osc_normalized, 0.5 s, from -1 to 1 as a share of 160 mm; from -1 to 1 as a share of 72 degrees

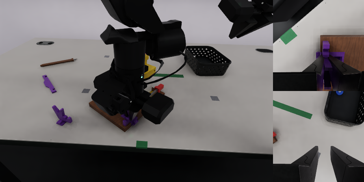R 301 -255 194, 41 14 -90, 33 -94 0, 21. L 149 16 32, 1 -1 -100, 60 80 0, 8. Camera -110 -2 301, 80 2 -60, 4 -100 2

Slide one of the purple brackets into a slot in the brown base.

[0.000, 0.000, 0.000, 0.000, 0.000, 0.000, 0.49, 0.035, 0.049, -0.002, -0.002, 0.000, -0.001, 1.00]
